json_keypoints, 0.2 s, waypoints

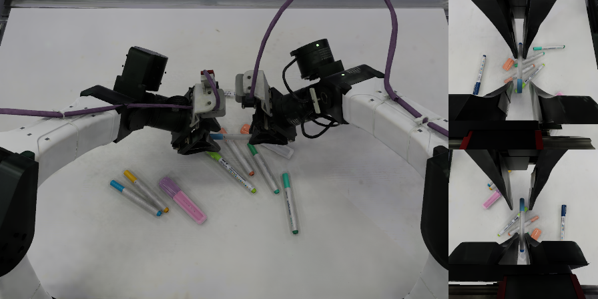R 350 -48 98, -2 79 -61, 100 2 -2, 11. L 347 25 94, 1 -87 -50, -100 -3 3, 42. Camera 4 1 802, 41 1 -91, 1 -100 -1
{"right": {"points": [352.3, -143.2, 170.5, 334.3, -48.2, 97.8, 365.1, -47.7, 97.3]}, "left": {"points": [345.1, 129.1, 153.9, 316.0, 24.2, 94.7, 377.7, 26.1, 93.1]}}

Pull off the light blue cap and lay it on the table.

{"right": {"points": [352.3, -143.1, 170.5, 339.7, -48.1, 97.7, 359.7, -47.8, 97.4]}, "left": {"points": [345.7, 129.4, 155.3, 316.1, 24.4, 96.5, 378.3, 26.0, 95.1]}}
